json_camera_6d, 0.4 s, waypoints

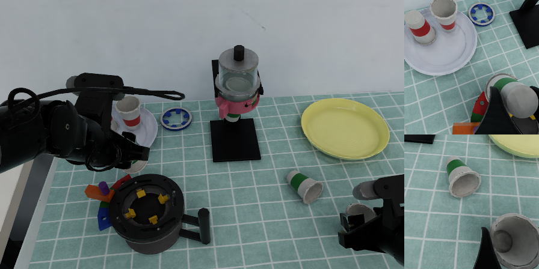R 269 140 575, -9 -4 100, 99 -15 8, 51. L -129 25 573, 26 11 96, 95 13 -28, 35. Camera 586, -4 -68 -73
{"right": {"position": [0.269, 0.140, 0.575], "rotation": [-0.141, -0.988, -0.055, 0.986, -0.145, 0.079], "gripper": 0.051}, "left": {"position": [-0.129, 0.025, 0.573], "rotation": [0.157, -0.985, 0.073, 0.952, 0.131, -0.277], "gripper": 0.035}}

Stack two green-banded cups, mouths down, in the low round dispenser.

{"right": {"position": [0.269, 0.139, 0.575], "rotation": [-0.140, -0.989, -0.055, 0.986, -0.144, 0.079], "gripper": 0.043}, "left": {"position": [-0.099, 0.074, 0.546], "rotation": [0.294, -0.947, 0.131, 0.925, 0.248, -0.290], "gripper": 0.023}}
